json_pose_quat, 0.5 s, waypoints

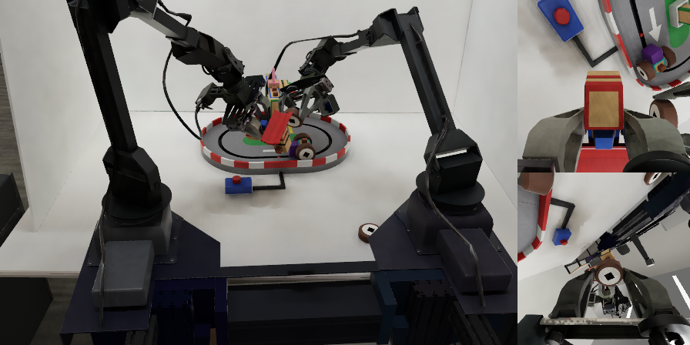R 329 -39 187, -82 42 -38, -57 -65 51, 51. L 263 39 183, 18 -45 -87, 82 -42 39, 31. Camera -723 124 713, 84 -6 -55, -7 -100 0
{"right": {"position": [0.329, -0.039, 0.187], "rotation": [0.030, 0.717, -0.419, -0.556], "gripper": 0.051}, "left": {"position": [0.263, 0.039, 0.183], "rotation": [0.250, 0.842, 0.477, -0.033], "gripper": 0.031}}

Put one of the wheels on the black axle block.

{"right": {"position": [0.298, -0.022, 0.176], "rotation": [0.040, 0.708, -0.431, -0.559], "gripper": 0.011}, "left": {"rotation": [0.250, 0.843, 0.476, -0.033], "gripper": 0.000}}
